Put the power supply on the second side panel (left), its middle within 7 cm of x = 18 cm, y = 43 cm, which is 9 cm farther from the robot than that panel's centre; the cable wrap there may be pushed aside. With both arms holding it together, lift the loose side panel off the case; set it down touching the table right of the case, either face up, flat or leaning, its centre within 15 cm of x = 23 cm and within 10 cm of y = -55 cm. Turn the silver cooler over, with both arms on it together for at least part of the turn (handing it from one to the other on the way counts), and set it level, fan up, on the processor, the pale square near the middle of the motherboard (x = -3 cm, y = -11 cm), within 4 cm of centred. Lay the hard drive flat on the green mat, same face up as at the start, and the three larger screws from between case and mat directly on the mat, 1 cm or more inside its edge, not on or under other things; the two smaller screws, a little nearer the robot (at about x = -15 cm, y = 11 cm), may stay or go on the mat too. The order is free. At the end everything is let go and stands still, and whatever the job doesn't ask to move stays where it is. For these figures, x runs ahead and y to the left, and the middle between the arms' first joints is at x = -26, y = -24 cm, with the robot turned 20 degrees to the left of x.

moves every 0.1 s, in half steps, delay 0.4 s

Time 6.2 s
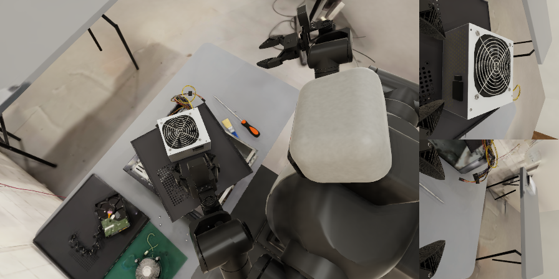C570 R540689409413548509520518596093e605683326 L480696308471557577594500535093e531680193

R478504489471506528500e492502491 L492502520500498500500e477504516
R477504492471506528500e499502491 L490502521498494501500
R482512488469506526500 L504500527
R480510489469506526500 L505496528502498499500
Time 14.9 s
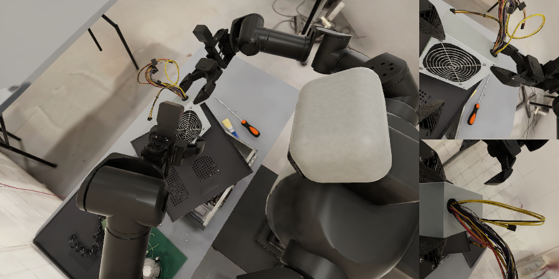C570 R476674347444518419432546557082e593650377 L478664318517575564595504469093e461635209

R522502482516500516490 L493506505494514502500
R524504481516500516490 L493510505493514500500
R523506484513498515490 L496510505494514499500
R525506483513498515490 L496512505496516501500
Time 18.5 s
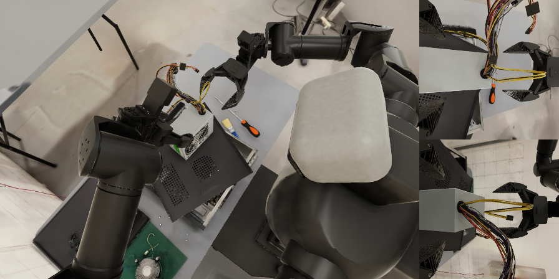C570 R496672345437521425424501565092e620643377 L476665323537582544576500435093e456617215

R513502518495502493500 L510520508
R515502519494502492500 L511522512
R517502525494504492500 L514528513
R516502523494502492500 L514528513
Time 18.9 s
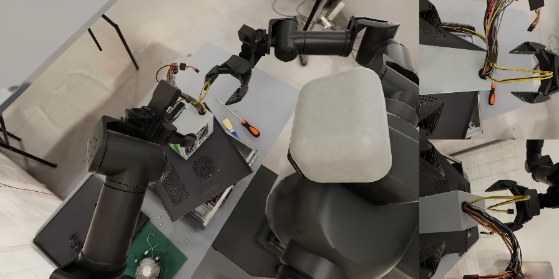C570 R499672349437520425426513566092e622640377 L478669324537582544576500435093e456620216

R516502523494502492500 L512528511
R516500523494502492500 L514526513
R517502525494502492500 L512526514
R517502525494504492500 L514526513
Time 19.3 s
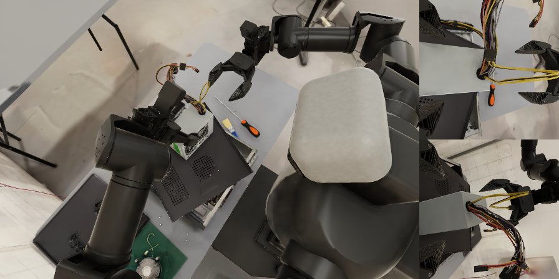C570 R502672352437520425428519566092e624637378 L480674327537582544576500435093e456622219

R511502516497504495500 L507520507
R513502515490504485500 L506514505
R514502517480506475500 L503510505
R513500523477508470500 L505508504500500500482
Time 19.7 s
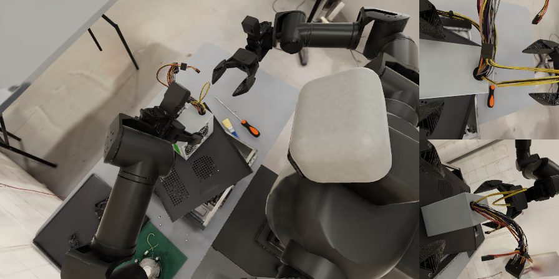C570 R506672356437520425430526566092e625635379 L482679329537582544576500435093e457624221

R515500521475508471500 L501504502500500500482
R515498521476510473500 L500500500500500500460
R513500523477510470500 L502500499500500500460
R511494519477508470500 L502490499500500500460
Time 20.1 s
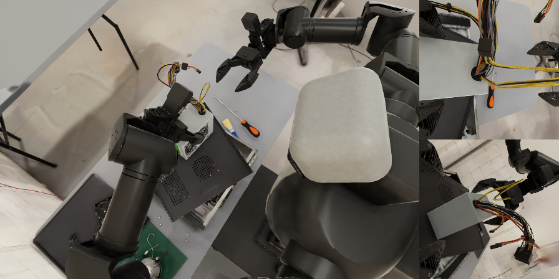C570 R509672359437521425437543565092e626631379 L483681330537582544576500435092e457626222

R506484515476508473500 L502478499500500500460
R506464515476510473500 L491440494
R509452520476510473500 L479404495
R505466518487504485500 L477420506507502503490
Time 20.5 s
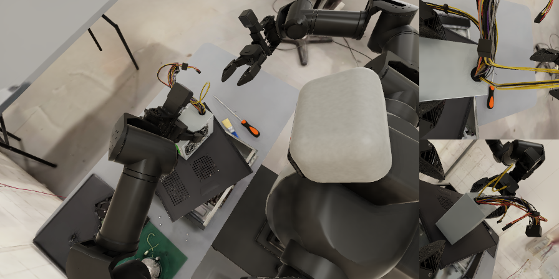C570 R512672363437521425453567558092e625629381 L483681331537582544576500436082e457625222

R498486511 L487462509505500504490
L498492504e501506502
L501490504e501508502
L503486508
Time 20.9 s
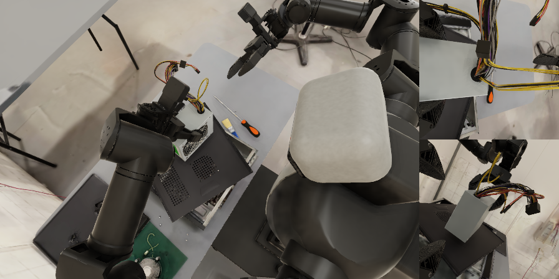C570 R514666366437521425471583547092e623626382 L481672328538582542576498435082e456621222

L503486508
L499490506
L499494503
hold
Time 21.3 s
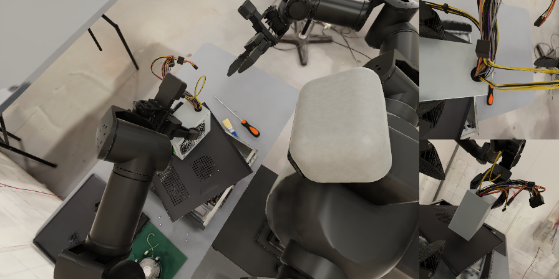C570 R514665366437521425471584547092e623626382 L480670328537583542577499436082e456621222

hold
hold
hold
L492500503502498499490e500502500
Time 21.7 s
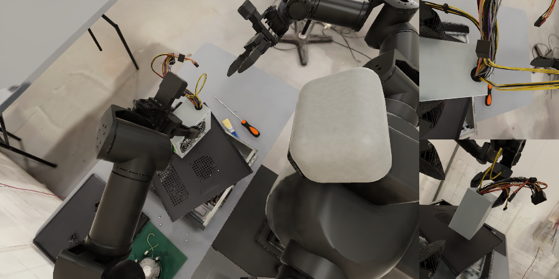C570 R514665366437521425471584547092e623627382 L481669329537582543576500435082e456621222

L470496513503492498490e502504499
L436494527506482498490e502506499
L400492538510472500490e502510499
L369492539513464498490e502514499
L343494533513456498490e503518498
L317502520513450498490e503518498
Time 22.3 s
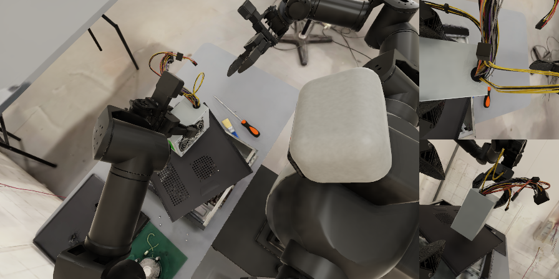C570 R514665366437521425471584547092e623627382 L477669331536581546578500438082e456621222

L301510501512446496490e503520498
L288526474509442496490e505522497
L284542448508438497490e505524497
L289558420505438497490e507524495
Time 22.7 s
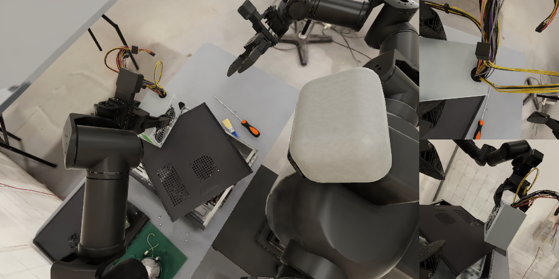C570 R514665366437521425471584547092e623627382 L450667338522577560592504461082e457624222

L301574392501440494490e505522497
L321588368499440491490e505522497
L347600353496442491490e507522495
L376606342494446492490e507522495
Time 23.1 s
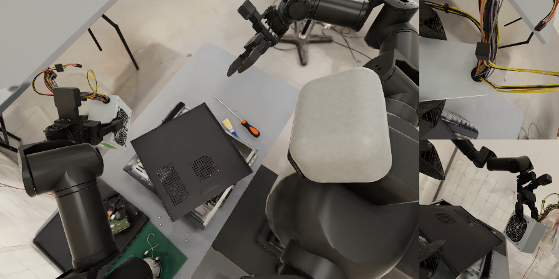C570 R514665366437521425471584547092e623627382 L407674331496572569600504501082e458628222

L405606342492450491490e505520494
L431602348490456492490e507516495
L454590364490464492490e505514497
L475576386493472493490e503512498
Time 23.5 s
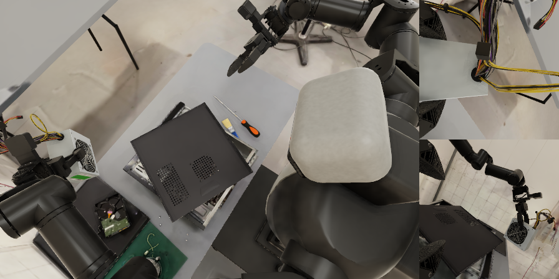C570 R514665366437521425471584547092e623627382 L373692304472575560591501542082e459633221

L485556415494478495490e503508498
L493530451496488498490e501502502
L495508482e499500503
L494496499
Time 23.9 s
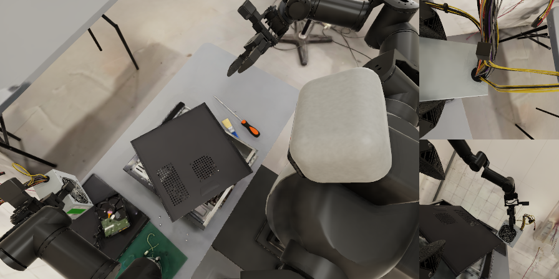C570 R514665366437521425471584547092e623627382 L360712275461580545575500566082e460636220

L494494502
L497494502
L497494502
L496494501
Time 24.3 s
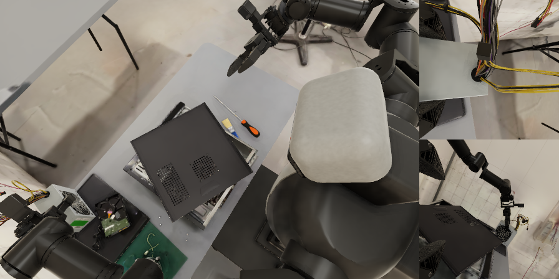C570 R514665366437521425471584547092e623627382 L359719266459582539570500572082e461638220

L496496498
L498496497
hold
hold
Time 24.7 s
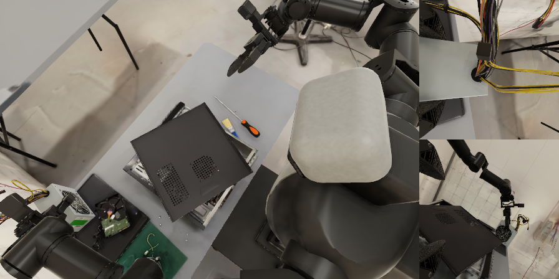C570 R514665366437521425471584547092e623627382 L359718266459582540570500572082e461638220

hold
hold
L500514500
L500526500
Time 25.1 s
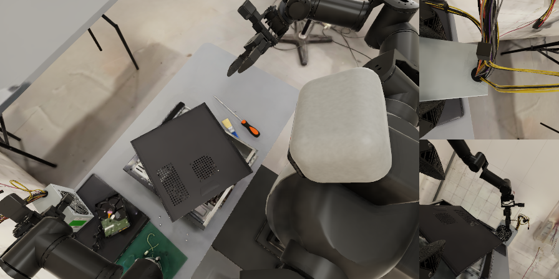C570 R514665366437521425471584547092e623627382 L358717266459582540570500572082e461638220

L503524501
L502514503
L499510503
L499510503
L499506503
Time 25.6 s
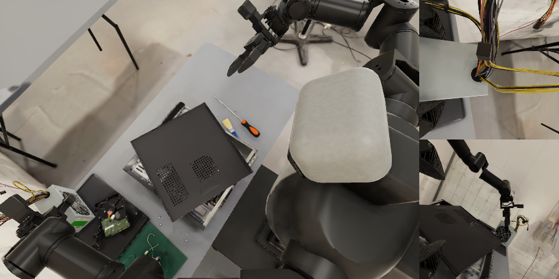C570 R514665366437521425471584547092e623627382 L358721265459582540570500572082e461638221

L501504502501500497514
L503504501501500497512
L503504501499500498511
L507514493497500499506
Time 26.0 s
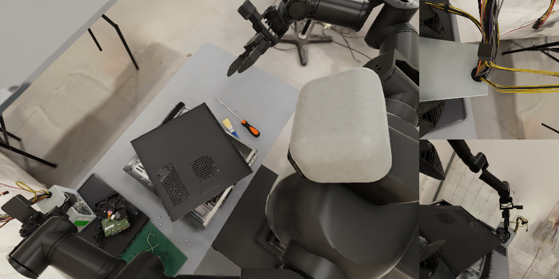C570 R514665366437521425471584547092e623627382 L358723266459582540570500572082e461638223

L507514493
L507512493
L504506495
hold
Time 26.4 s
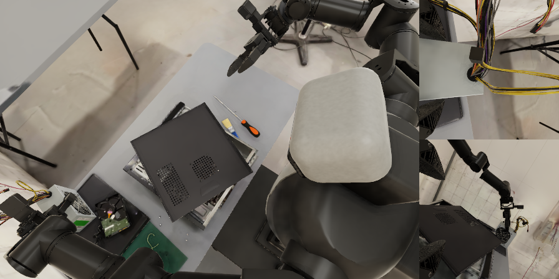C570 R514665366437521425471584547092e623627382 L357722267458581541570500571092e461637225

L511474485
L517466483
L524440469
L540426467
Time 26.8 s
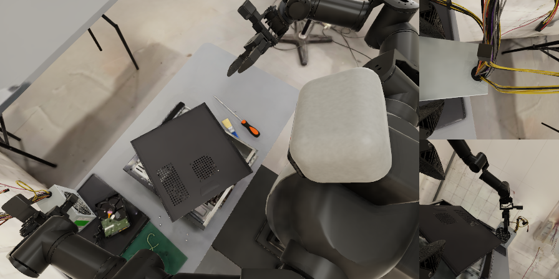C570 R514665366437521425471584547092e623627382 L358723266459582540570500571093e461638223

L537408455
L560418471515494497500
L586430487529488490500
L596438484533488487500
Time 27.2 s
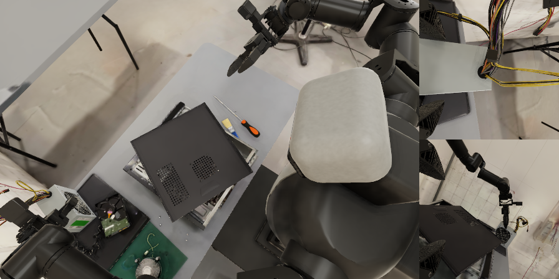C570 R514665366437521425471584547092e623627382 L363715262460582540569499572093e463640209

L592434482534486489500
L592434482534484489500
L595436483534484489500
L595436486535486488500e583536440
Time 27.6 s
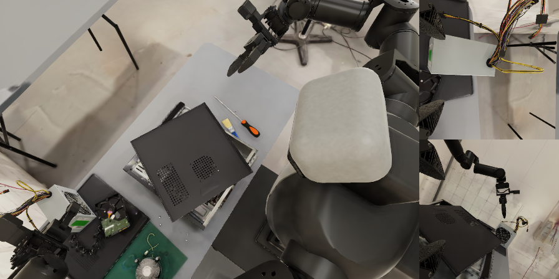C570 R514665366437521425471584547092e623627382 L378700258462578549565485574093e470643190

L595438486535484488500e589528439
L554472480515490494500
L519498489
hold
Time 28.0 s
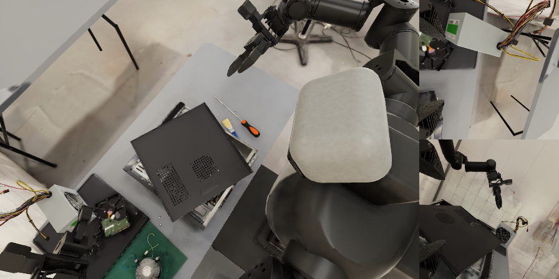C570 R514665366437521425471584547092e623627382 L398686257463567564555460574093e483652179

L504498502
L504500502
hold
hold
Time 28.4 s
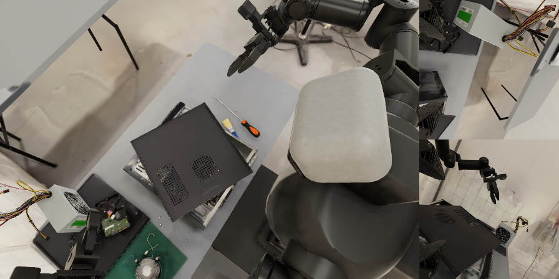C570 R514665366437521425471584547092e623627382 L406680254462561569549450572093e493655173

hold
hold
hold
L509506506503500498500e504504499
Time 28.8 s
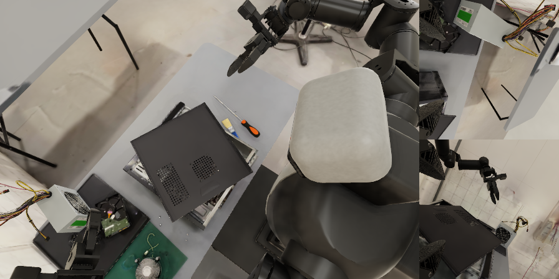C570 R514665366437521425471584547092e623627382 L407680255462561569549450572093e493655173

L528528522510502490500e519512496
L557556541521504481500e540524494
L589580555529504472500e562534491
L613592558538502467500e586538487
L629592549545498464500e607532482
L635586533550490463500e623524478
L637574512550484463500e637510476
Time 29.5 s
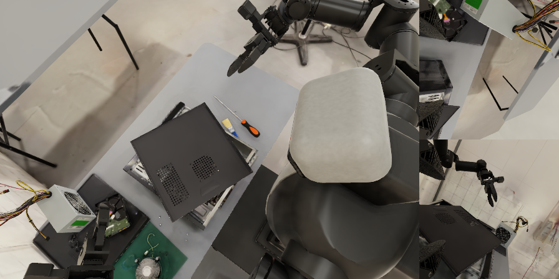C570 R514665366437521425471584547092e623627382 L414686261468556576546438564093e499658172

L634560490547478465500e642492477
L620542466544470472500e642474477
L609528447538466478500e638458482
L599520432530464484500e626448486
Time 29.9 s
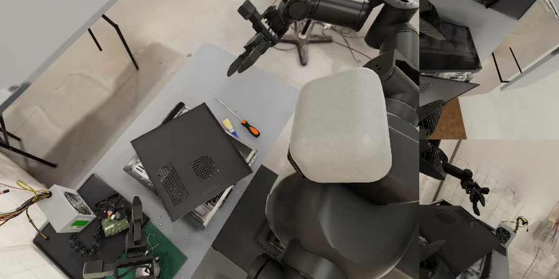C570 R514665366437521425471584547092e623627382 L438700270475532591526411538093e520663168

L583508426524466489500e608444491
L569504431516470491500e587446496
L549500444511476495500e562456498
L533500467505486497500e536472499
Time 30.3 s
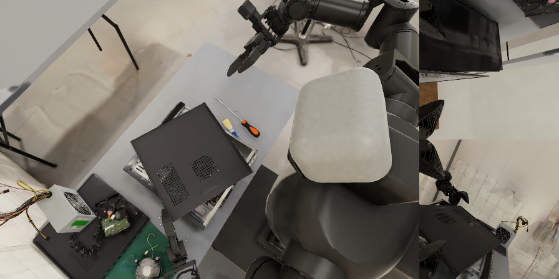C570 R514665366437521425471584547092e623627382 L459706262458508590506401511093e547659165

L515500487e514488500
L503498498
hold
hold
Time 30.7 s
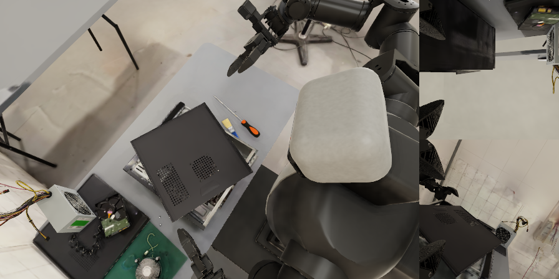C570 R514665366437521425471584547092e623627382 L471706250441500581501400501093e563649163

hold
R499504503500502500500e500500500
R494514512494504499500e493514500
R489532522486508497500e480532499
R481550528478510496500e464546498
R478566528473510492500e452556497
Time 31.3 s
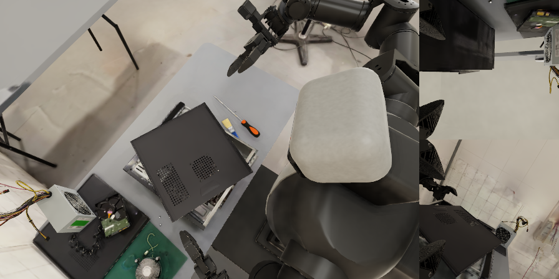C570 R514665366437520425472584547092e622627382 L472706249440500580500400500093e564648163

R470578520470508492500e438560494
R465584509469508490500e427560490
R463592496470506484500e420558487
R463588485471502483500e414550484
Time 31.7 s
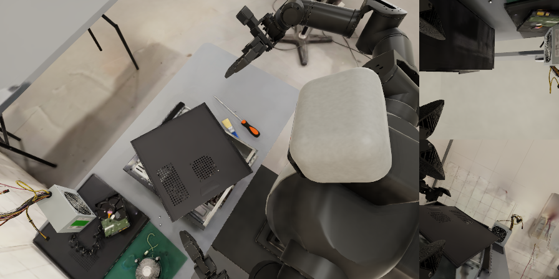C570 R511672371433513427476589538092e617634382 L472706249440500580500400500093e564648163

R461580476473500485500e410542482
R465572471477498484500e413532480
R470562470483498483500e422522479
R475546474487498485500e436514481
